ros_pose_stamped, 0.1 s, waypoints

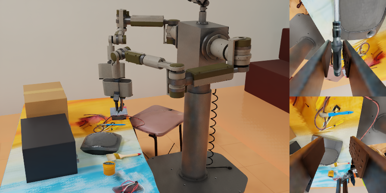R 479 -152 239, 3 15 -99, -99 16 -1, 39. L 495 43 212, -9 -15 -98, 86 -52 -1, 18. Camera 946 1677 894, -32 -88 -34, -94 34 0
right_pose: {position: {x: 0.4794, y: -0.1516, z: 0.2392}, orientation: {x: -0.646, y: 0.759, z: 0.048, w: 0.061}}
right_gripper: {position: 0.0393}
left_pose: {position: {x: 0.4946, y: 0.0426, z: 0.2118}, orientation: {x: 0.867, y: 0.490, z: -0.078, w: 0.041}}
left_gripper: {position: 0.0180}

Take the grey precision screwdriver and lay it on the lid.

right_pose: {position: {x: 0.4939, y: -0.0991, z: 0.2733}, orientation: {x: -0.647, y: 0.759, z: 0.047, w: 0.061}}
right_gripper: {position: 0.0399}
left_pose: {position: {x: 0.5007, y: -0.0106, z: 0.2489}, orientation: {x: 0.791, y: 0.605, z: -0.068, w: 0.052}}
left_gripper: {position: 0.0000}
